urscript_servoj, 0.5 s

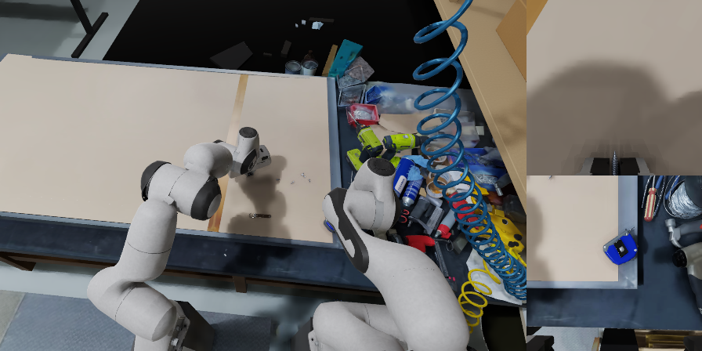R joints 1 -38 -1 -158 1 120 45, 330 -301 264, -1 2 -100, 0 -100 -2, 78. L joints -23 44 3 -97 -3 141 -3, 632 70 10, 0 0 -100, 50 -87 0, 6. Camera -127 -40 1154, 55 3 -83, 9 -100 2
servoj([0.0154, -0.6628, -0.0118, -2.7585, 0.0115, 2.0898, 0.7834]) # right
rq_move(0) # right
servoj([-0.3983, 0.7716, 0.0490, -1.6895, -0.0558, 2.4591, -0.0571]) # left
rq_move(234) # left

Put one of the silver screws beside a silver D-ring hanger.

servoj([-0.3971, 0.7214, 0.0512, -1.7178, -0.0539, 2.4371, -0.0588]) # left
rq_move(240) # left
